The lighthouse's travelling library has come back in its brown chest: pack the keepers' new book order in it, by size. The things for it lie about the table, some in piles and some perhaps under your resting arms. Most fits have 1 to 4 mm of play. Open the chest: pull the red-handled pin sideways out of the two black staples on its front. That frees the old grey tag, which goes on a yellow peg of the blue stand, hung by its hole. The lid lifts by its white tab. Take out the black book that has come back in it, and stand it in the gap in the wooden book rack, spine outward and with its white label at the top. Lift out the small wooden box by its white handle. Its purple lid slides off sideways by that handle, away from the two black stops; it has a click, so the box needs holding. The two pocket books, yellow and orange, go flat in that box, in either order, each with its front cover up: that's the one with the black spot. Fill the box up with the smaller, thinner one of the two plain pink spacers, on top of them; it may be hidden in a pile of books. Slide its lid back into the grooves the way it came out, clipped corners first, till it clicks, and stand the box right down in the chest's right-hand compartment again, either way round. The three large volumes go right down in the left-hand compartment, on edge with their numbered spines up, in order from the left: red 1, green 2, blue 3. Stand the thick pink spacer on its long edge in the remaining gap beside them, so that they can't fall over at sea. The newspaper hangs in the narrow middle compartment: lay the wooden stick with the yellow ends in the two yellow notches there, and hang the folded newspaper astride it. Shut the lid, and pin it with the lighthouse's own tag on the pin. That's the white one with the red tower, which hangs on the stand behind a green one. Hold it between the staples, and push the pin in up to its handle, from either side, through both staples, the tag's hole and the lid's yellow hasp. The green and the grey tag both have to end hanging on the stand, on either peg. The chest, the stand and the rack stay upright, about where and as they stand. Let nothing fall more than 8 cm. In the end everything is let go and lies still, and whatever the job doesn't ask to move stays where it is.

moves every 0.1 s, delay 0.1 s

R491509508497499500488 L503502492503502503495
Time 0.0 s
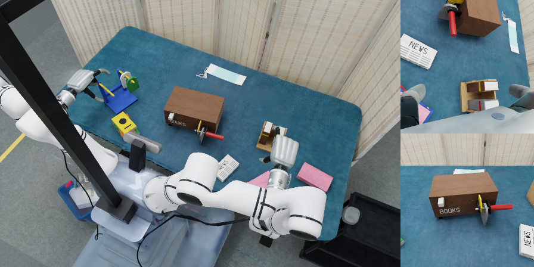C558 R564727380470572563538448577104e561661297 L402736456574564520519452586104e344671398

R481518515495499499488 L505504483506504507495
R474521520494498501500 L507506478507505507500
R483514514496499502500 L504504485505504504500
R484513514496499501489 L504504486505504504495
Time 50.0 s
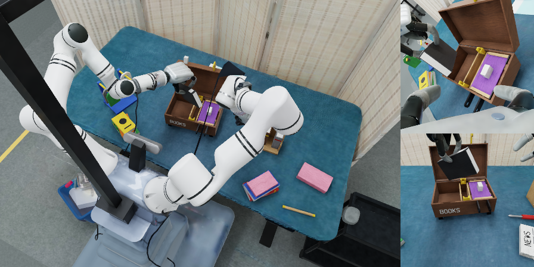C558 R531726421444553563578560519071e548632347 L489732449534594489571482568022e409648427

R480490512501508507506 L507493497496491496490
R482491511501509507509 L507494497496491496490
R479489513500514508508 L506494499495486496490
R480491511500508506505 L507493498497490497490
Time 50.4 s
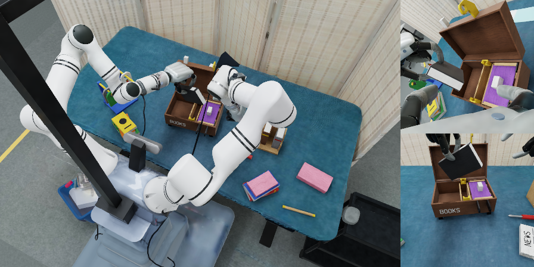C558 R522721427450545573572569507078e545633352 L491730447540591488558485580022e413649426

R484494508500508505511 L506493498497492496490
R485496508500511505511 L505494500496490496490
R480495509500508505507 L506494499496491497490e513497495
R487497506499506503500 L505494499498494497490
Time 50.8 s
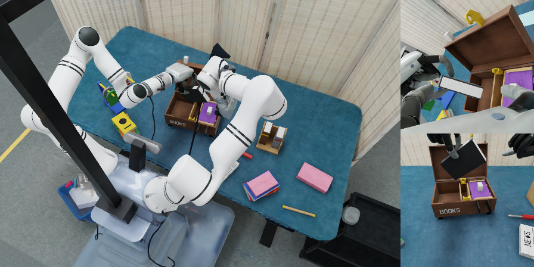C558 R515719431456542579568574499087e541633357 L493728446546588488547488588022e418649425

R491500503498506502511 L503495500499494498490
R491503502498506501511 L503495501498494498490
R491504502499505501507 L505495500498495498490
R492504501499505500500 L504495500499495498490
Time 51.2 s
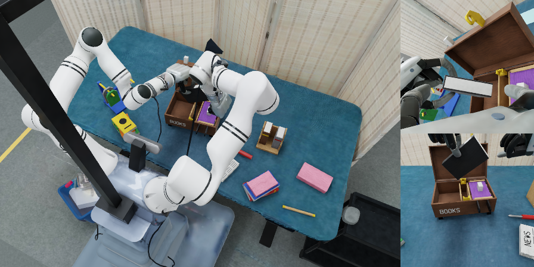C558 R512719432462542582565575492095e538634361 L494727446548587489540490591022e421649424

R493503500498505500500 L503496500499495498490
R492503500498504500500 L503496500498495498490
R494503501498505500500 L503496500498496498490
R496503500499503500500 L503496500
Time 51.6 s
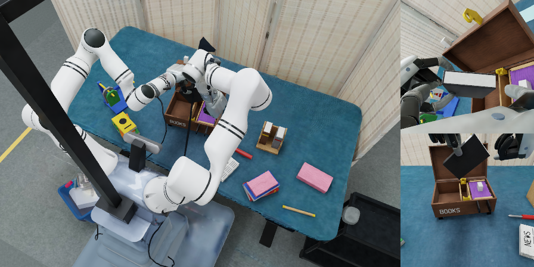C558 R509721433468544584565575485095e535635364 L495727445551586489534492594022e423649423

R498501500 L502497501
L501497502
L501497502
L501498501
L501498501
hold
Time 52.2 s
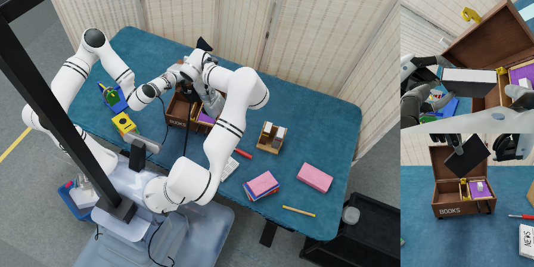C558 R509721433469544584564575485095e533636365 L495726445551585490533491594022e423649423

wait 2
R499503506
R497506510499500500500
R497506511
R498503506499501501500
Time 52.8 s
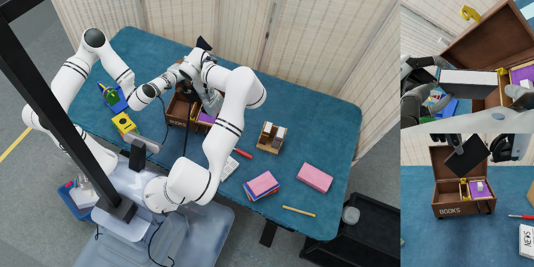C558 R508723436468545584564575484095e532637367 L495726445551585490533491594022e423649423

R499502505
R498502506
R497503506
R498503506
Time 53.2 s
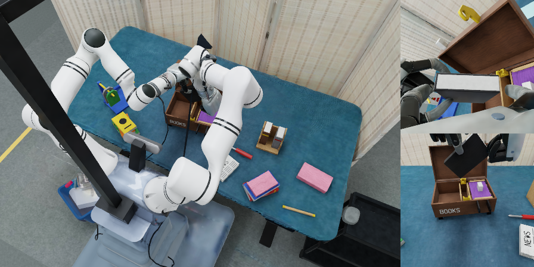C558 R507724438469545584563575483095e530639369 L495726445551585490533491594022e423649423

R498503506499500500500
R498502506
R499501503499501500460
R500501500499500500460
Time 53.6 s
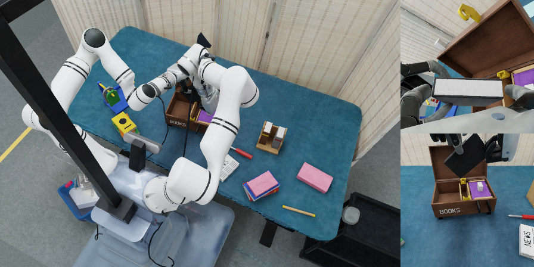C558 R507724440469546583563575482080e529640370 L495726445551585490533491594022e423649423

R500501499500500500460
R500501499500500500460
R500501499500500500460
R500500500500500500460
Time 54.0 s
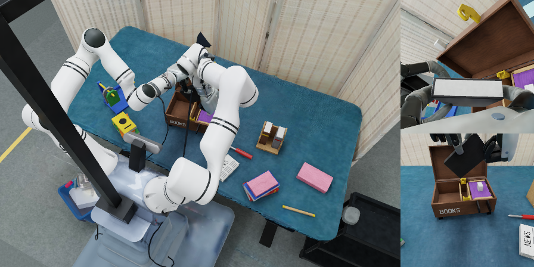C558 R507724440469546584564575482075e529641371 L495726445551585490533491594022e423649423

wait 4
L500500500500500500532
L500500500500500500532
L500500500500500500520
L500501500500500500506
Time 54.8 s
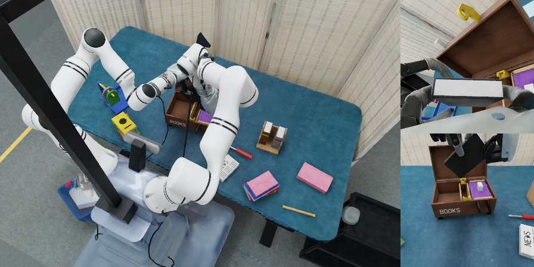C558 R507725440469546583564575482075e529641371 L495726445551585490533491594040e423649423

hold
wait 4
L493491501
L487481502
L487478503502502501500
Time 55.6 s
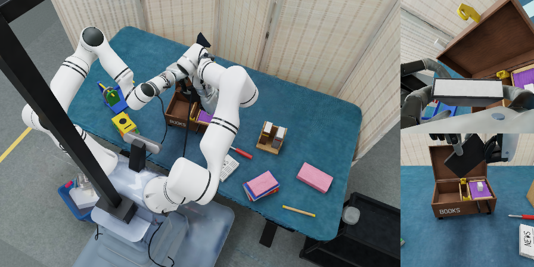C558 R507725440469546583564575482075e529640370 L493722446551585490533491594040e421647423

L490482502503505502500
R515499498501495497490 L497495499504508503500
R530497497502490495490 L503505499506510503500
R538495497503490493490 L505512497506510504500
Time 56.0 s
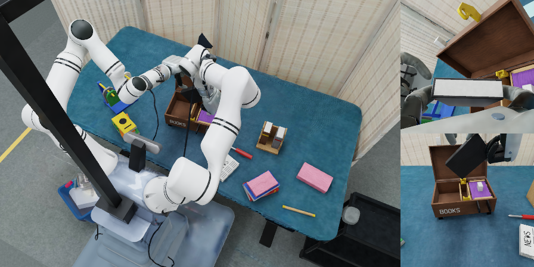C558 R512724439465546581567573488075e532640368 L492719447548587491543486589040e417643424

R537495498503491493490 L505513497505510505500
R536496497503489493490 L506512498505511505500
R537495497503490493490 L505511500506510504500
R536496497503490493490 L505513499506511504500
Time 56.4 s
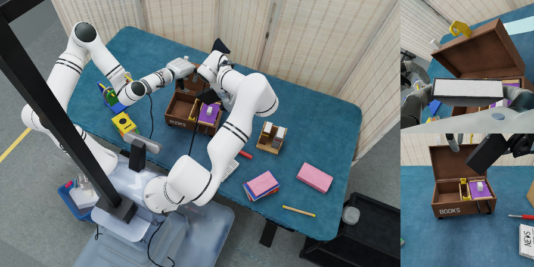C558 R527722438458547577575566501075e541638360 L494723446541591492556481580040e417645424

R535496497503489493490 L506514498506512504500
R532497496503491494490 L505512499505510504500
R532497496503490493490 L505513498506510505500
R534497495503486492490 L507514498508512505500
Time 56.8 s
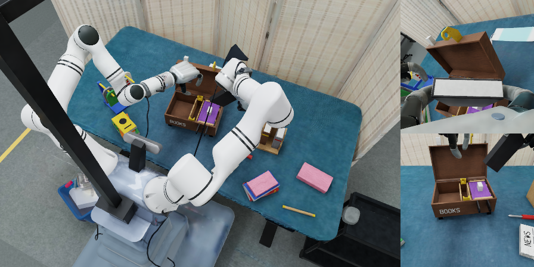C558 R539721436450549571580558516075e548637351 L497727446534594495569478569040e417648425

R528498496503491494490 L505512498505509504500
R527499495503491494490 L505512499505510504500
R528499493503485492490 L507514499508514505500
R537498491504485490490 L508518498509516507500
